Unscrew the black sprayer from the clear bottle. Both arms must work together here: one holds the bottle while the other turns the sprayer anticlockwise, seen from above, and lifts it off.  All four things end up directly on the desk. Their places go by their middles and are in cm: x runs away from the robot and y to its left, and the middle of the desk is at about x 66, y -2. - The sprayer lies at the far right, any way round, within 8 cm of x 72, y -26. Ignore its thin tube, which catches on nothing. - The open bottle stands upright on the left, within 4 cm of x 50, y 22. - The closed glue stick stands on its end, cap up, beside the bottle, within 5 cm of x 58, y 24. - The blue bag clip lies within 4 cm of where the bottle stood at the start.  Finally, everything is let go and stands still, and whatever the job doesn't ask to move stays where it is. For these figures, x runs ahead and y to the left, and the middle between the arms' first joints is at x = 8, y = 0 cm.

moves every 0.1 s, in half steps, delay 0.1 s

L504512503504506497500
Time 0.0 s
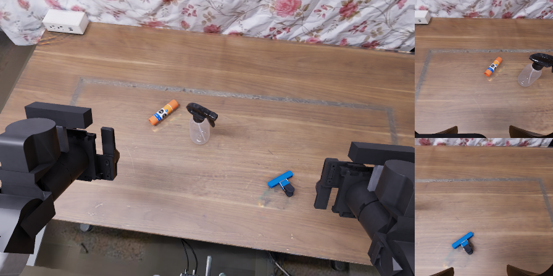C565 R566644284507569572600499490074 L443640301511564576599499486073

L509524509510510497500
L529576520511526491500
L546634526504542487500
L567672532504556483500
L580682528506566481500
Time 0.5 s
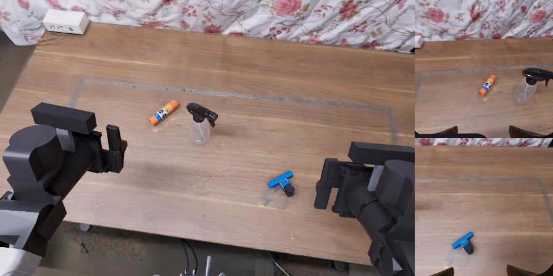C565 R566644284507569572600499490074 L447643311523546586597499475073

L588678523510572481500
L591670516511574478500
L593662516513576478500
L595656514513576478500
L583646499506568483500
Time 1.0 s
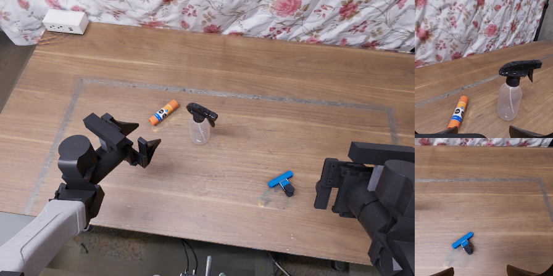C565 R566644284507569572600499490074 L463667327562518577578502437073

L569628487500558486500
L547574488500542488500
L531536488499528492500
L518520484493516495500
L510518487492510497500
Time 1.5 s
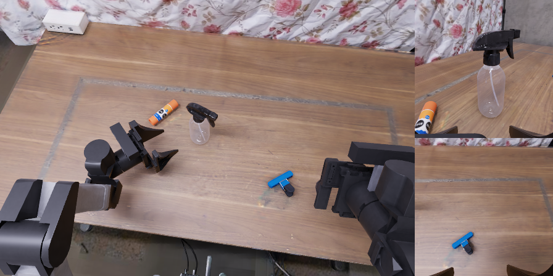C565 R566644284507569572600499490074 L473684329582508557557503418073

L506520487492506497500
L504522487492506497500
L504524487490504497500
L504526487490504497500
L502526488490504497500
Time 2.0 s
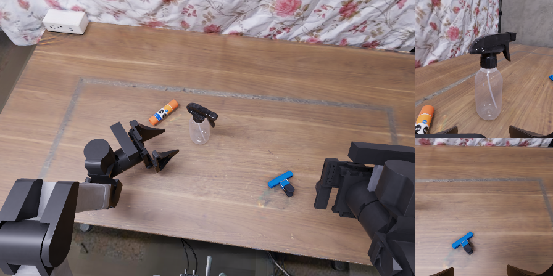C565 R566644284507569572600499490074 L474683329583507556556503417073

L502526488490504497500
L502526488490504497500
L503524490490504499500
L503524490490504499500
L503524490490504499500
L503524490492504499500
L503524490492502499500
L513528492490502499500
L526532495490502499500
L545542506488502500500
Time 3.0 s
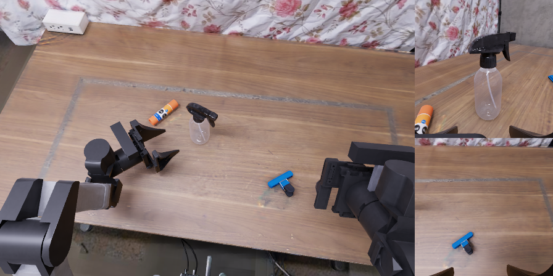C565 R566644284507569572600499490074 L474683329583507555555503417073

L562552512486502500500
L572558523484500500500
L570560529480498499500
L565552534482496500500
L559544535484494500500
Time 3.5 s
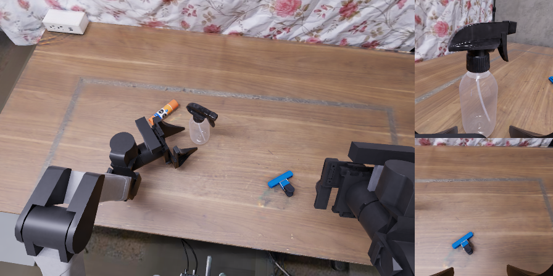C565 R566644284507569572600499490074 L488688333585509551551500414073

L544536529486494500500
L533536522488494500500
L518538512488494502500
L508540503486494502500
L499522504492494501500
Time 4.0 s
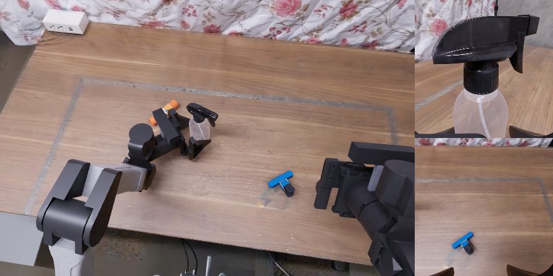C565 R566644284507569572600499490074 L497689339585510552552499415073

L491502511500494500500
L491504509500496500460
L495506505498496500460
L496510503498498500460
L496510503498498500460
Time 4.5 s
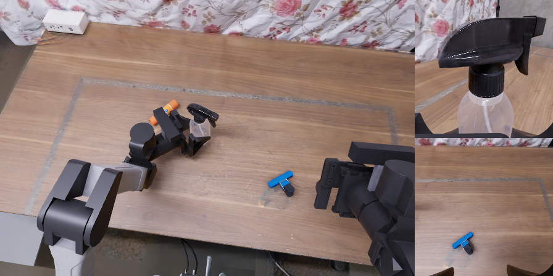C565 R566644284507569572600499490074 L497689340584509553553500415056

L496510501498498500460
L496510501498498500460
R498500502498502502487 L496502499496498501490
R497498506497502504487 L495498495494498501490
R485496508492512515500 L503488477493496505490
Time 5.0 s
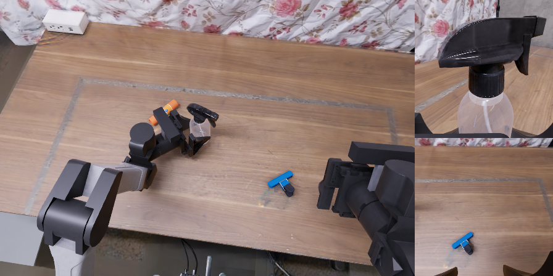C565 R566643284507568573600500490059 L497689340584509553553500415056

R475500507483522524500 L511478458495494507490
R459504507475536542500 L522460441510482515490
R451500510471548552500 L535454425523474519490
R447496515470558560500 L542460418532462528490
R444494517470562564500 L536468423538452531490
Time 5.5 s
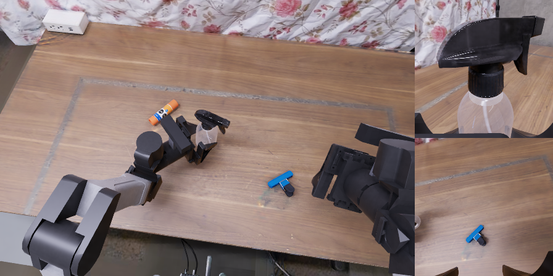C565 R559640285504580560593519469062 L505679328580510560559511420056

R444494517470566566500 L525482428539442533490
R444494517469566569500 L515492431541436535490
R444490519467568569500 L504498439537434534490
R446490521467568569500 L495502446533434534490
R445490523467568571500 L475512465522444529490
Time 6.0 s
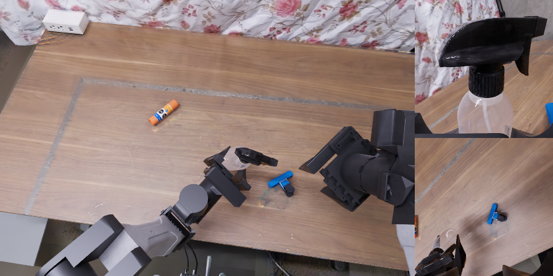C565 R550637287493589544566538435062 L520671313563500578571539442056

R444490521467568571500 L463528481514454526490
R442496518463566571500 L459538497503466522490
R440504516461566572500 L464538503498476516490
R446506517462560565500 L474534501498486512490
R451510514464554561500 L484532498495492509490
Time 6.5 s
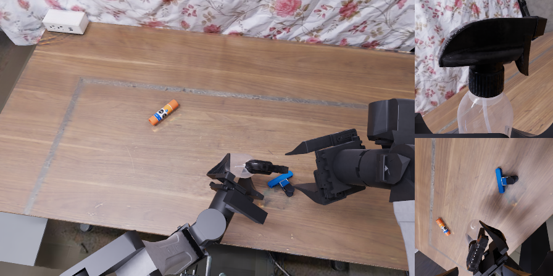C565 R540634290471589536519542411062 L518669309546496589577551462056

R465522509468540547500 L489532495495496509490
R474526503472528534500 L491532495495498507490
R486524498479518521500 L493532495495498507490
R492522497483510512500 L493532495495498507490
R495524495487506508500 L493532495495498507490
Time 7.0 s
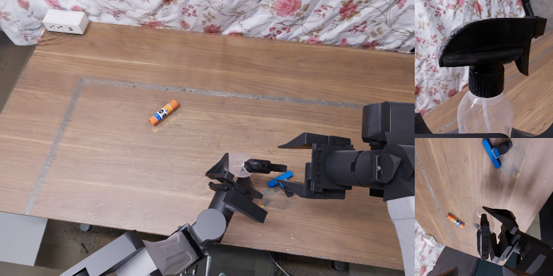C565 R534633293459584534491533406062 L517669310544496590578552464056

R495526495489504506500 L493532495495498507490
R497526494489502506500 L493532495495500507490
R497526492489502506500 L495526493497500506490
R497526492488502504500 L495518495
R497526492488502504500 L495516495
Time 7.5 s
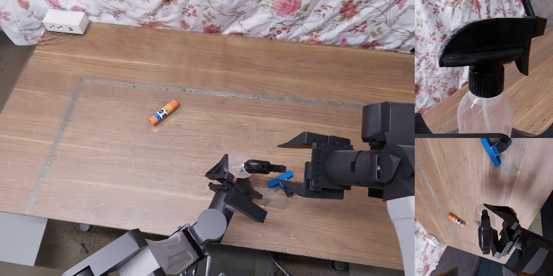C565 R534633293458584534489533406062 L517671310544498590577552464056

R497526492488502504500 L495518495
R499526492488502504500 L495516495
R499526492488502504500 L495516495
R497526492488500504500 L495514495
R497526492488500504500 L495516495
R497526492490500503500 L495514495
R497526492490500503500 L495514495
R497526492488500504500 L495514495
R497526492488500504500 L495514495
R493528491490500503500 L495514495
R486530488492500501500 L495514495
R479550491492500501500 L495514495
R468564490492500501500 L496510497
R464574491490502499500 L496506499
R466580490486504500500 L498502498
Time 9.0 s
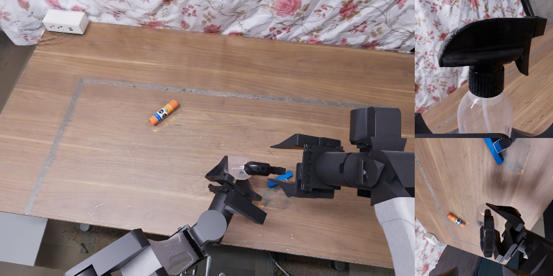C565 R531638294457583535490535407062 L516673309544499590576553463056

R471590498484504498500 L498502498
R476598503480504499500 L498502498
R482590502482504498500 L498502498
R486588500479504497500 L498502498
R491574493481504496500
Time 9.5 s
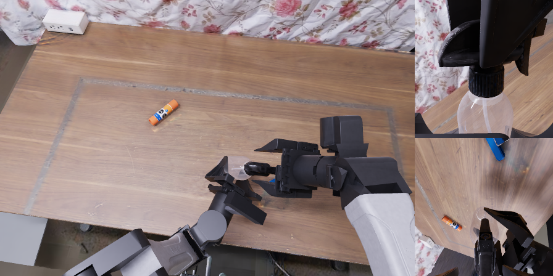C565 R524649297457584534490533406062 L516673309544499590576553463056

R495558491484504498500
R501524494492504497500
R506496499500504498500
R506496499500502498460
R506498499500502498460
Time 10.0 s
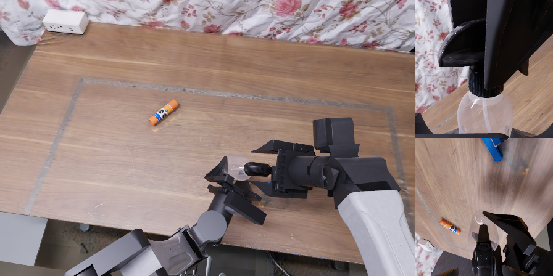C565 R524651297457584534489533406054 L516673309544499590576554463056

R504498497500502498460
R504498501500502498473
R504498499500502498474
R504498501500502498474
R504496499500502498474
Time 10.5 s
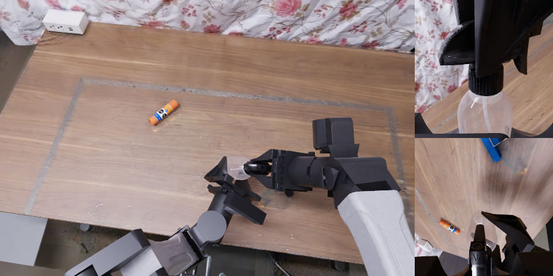C565 R524651297457584533489532406026 L516673309543499590576553464056

R506510499501492494490
R506520497501482490490
R503520496514454480490
R504518497526430470490
R501518496539408463490
R501518496549392457490
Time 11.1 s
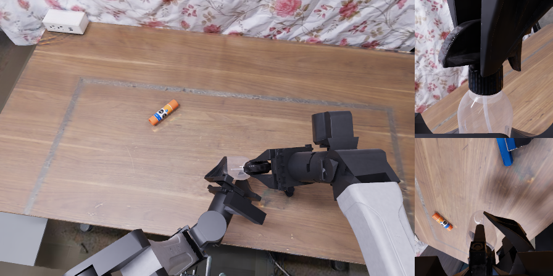C565 R524651297457585531513540409026 L516673309543499590577553464056

R504516497553384455490
R506514499556382452490
R506514499558380452490
R508512501558380452490 L504500497
R508510501558378452490 L504500497
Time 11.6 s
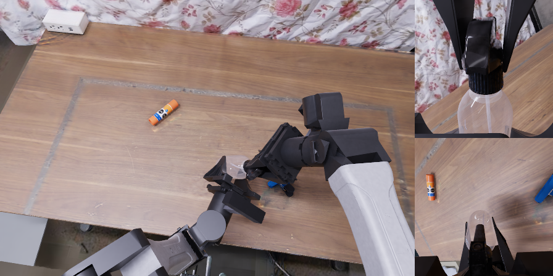C565 R524651296458586530579550465026 L515673309542499591578552465056

R506510503558378452490 L504500497
R506496501562378452490 L504502497
R506484499564378451490 L505502495
R505494495560378452490 L509502495501504504490
R505502493558376452490 L511500494501504504490
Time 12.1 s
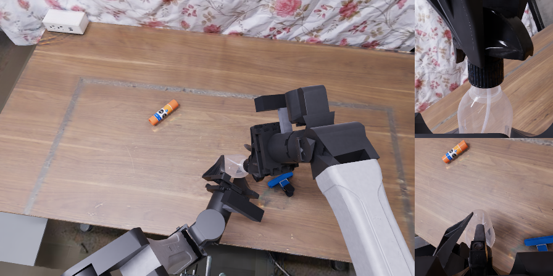C565 R525651295460586531589527537026 L514673310541499591578552465056

R501502492557376454490 L511500492
R499500490557374456490 L513500492
R497498490555376457490 L513500494
R494496489553376457490 L511500494
R490492487546392464490 L508500497
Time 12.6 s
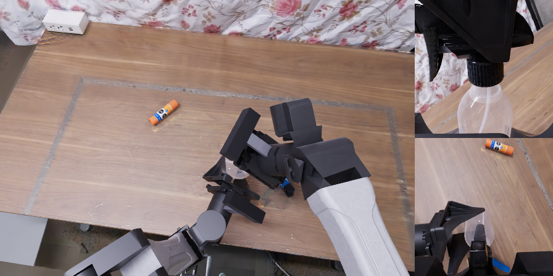C565 R528651295463587532540484590026 L515673309542499591577554465056

R490490487539406471490 L506500499
R496466486528436482490
R504444485521458493490
R509428479514476500490 L498504502
R511412474513484504490 L497506504
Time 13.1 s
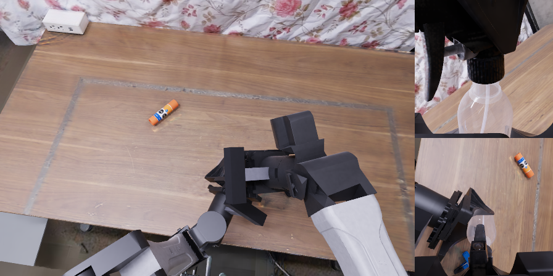C565 R530646294464588531493464593026 L516673308544500590575555463056

R512424480511490505490 L499500504
R518448486506494503490 L499498504
R513474490 L499500504
R509490493 L499500504499498494490
R505496493 L499498504499498494490
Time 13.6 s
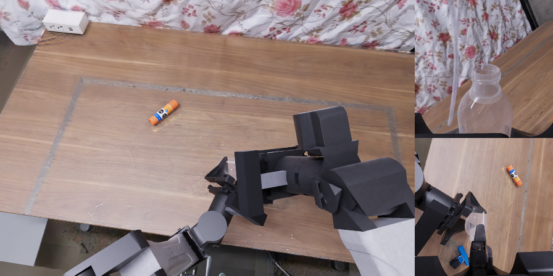C565 R531635292461585535491459591026 L516673308544500590575555463056

R507498493 L499500504499498494490
R507498493 L499500504499498494490
R507498495 L499500504499498494490
R505498495 L499500504499498494490
R505498495 L497500504499498494490
R507500495
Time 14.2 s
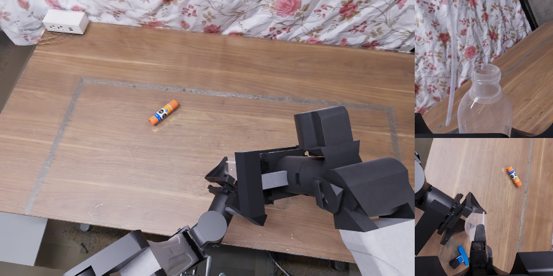C565 R531635291460585535490458590026 L516673308544500590575555463056

R507500495
R505500495
R505500493
R505500493
R505500493
R505500493
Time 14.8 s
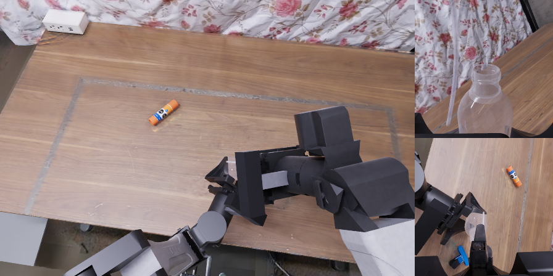C565 R531635291460585535490458590026 L516673308544499590576554463056

R505500493
R505500495
R506498497
hold
hold
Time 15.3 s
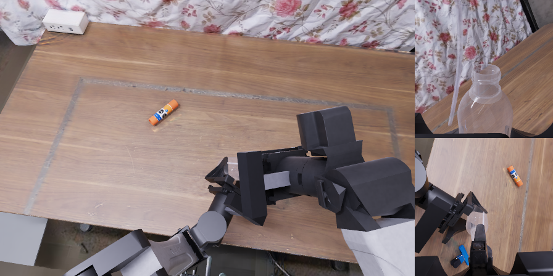C565 R532635291460585534490459591026 L516673308544499590576554463056

hold
hold
R503488496
R509478491
R522474499500502500490 L482492504497498496490
R531478508500502498490 L465486509497500494490
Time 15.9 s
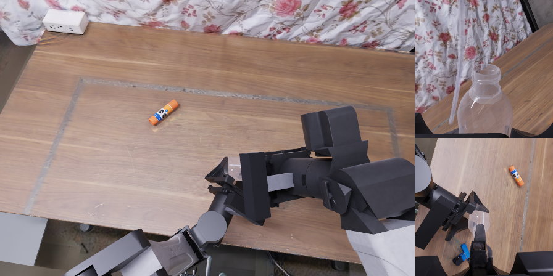C565 R533633289460586533490460591026 L516673308544499590576553463056

R545520536503504494490 L431490513490506487490
R551566564505506489490 L411486514487512479490
R558610587506510485490 L393484514482522472490
R564640590502512484490 L386492511478530469490
R569648594502514482490 L386500507473536465490
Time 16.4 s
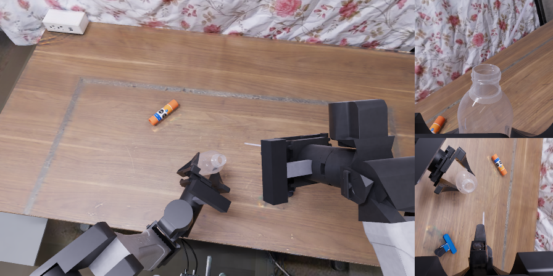C565 R542634301464581546494448585026 L495677313543506590580544459056

R570650592502516482490 L395504500471542463490
R570646588504516481490 L404506503469548464490
R570646586504516481490 L410506508469550464490
R571650583504516481490 L420502502473550465490
R571654581504518481490 L432496503479550466490
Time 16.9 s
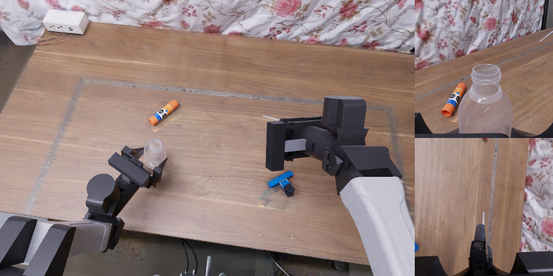C565 R556654327476573564498433575026 L459682321555514583582513444056

R572650585504518481490 L461504497486546474490
R574644591506518483490 L485512490493538481490
R574646589506518483490 L510520487498530488490
R574642589508520483490 L517524492501522494490
R565626582508518485490 L514516498501514496490
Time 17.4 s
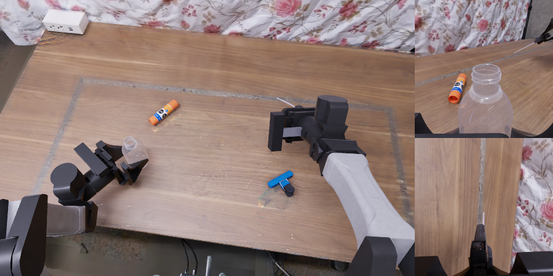C565 R568675346488566574499425566026 L452687320568512572573499432056

R556612573510516487490 L507508505504508497490
R540598547505512489490 L505502505
R528594527501510492490 L503502504
R514588502495506495490 L510500499498504500519
R505586489492504497490 L517498492496506501519
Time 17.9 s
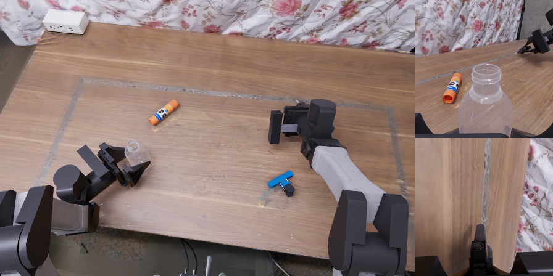C565 R576691358497560580499420560026 L453689320571509570570500429056

R502572486492504497490 L517498492496506501518
R502568484490504497490 L514492496
R498544488494504499530 L512486498502506502500
R494516497498504498530 L510486499502504502500
R494516497498502498528 L510484501506504501500
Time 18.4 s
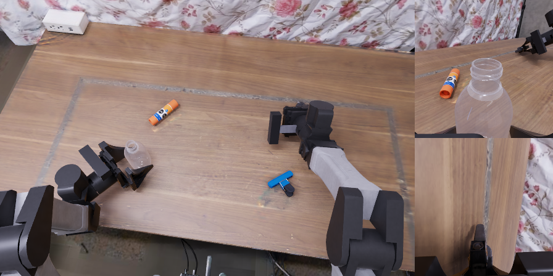C565 R577692359497559581498419559038 L454691319571512569570496429074

R494518497498502498507 L510480501506504503500
R493522495 L510482501506504503500
R493522495 L510484501506504501500
R493522495 L508480501506504501500
R493522495 L508482501506504501500
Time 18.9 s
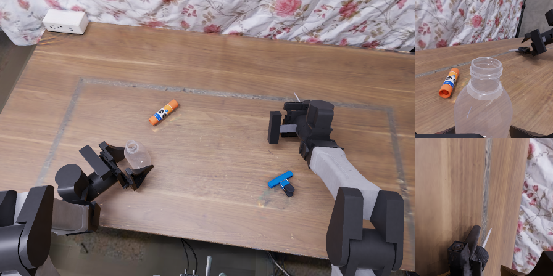C565 R577692360498558581498419558056 L454691319571512569570497429074

R495520495 L508484501504504501500
R495520495 L508484501504504501500
R495522495 L508484501506504501500
R493522495 L508484501506504501500
R493522495 L508484499504504501500
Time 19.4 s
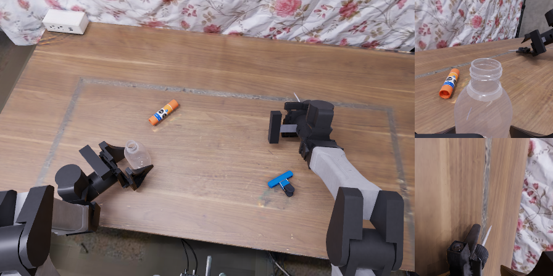C565 R577692360499558581498419558056 L454690319571512569570497429074

R493522495 L508484499504504501500
R491522495 L508484499504504501500
R493522493 L508484499504504501500
R493522493 L508484499504504501500
R493522493 L508484499504504501500
R495524493 L508484499504504501500
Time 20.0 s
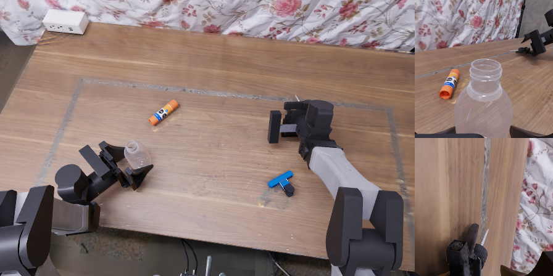C565 R577691360499558582498418558056 L454691319571512569570497429074

R495522493 L508484501506504501500
R495524493 L508486501504504501500
R495524493 L504492499
R495524493494500503500 L504494499
R495524493 L502494502
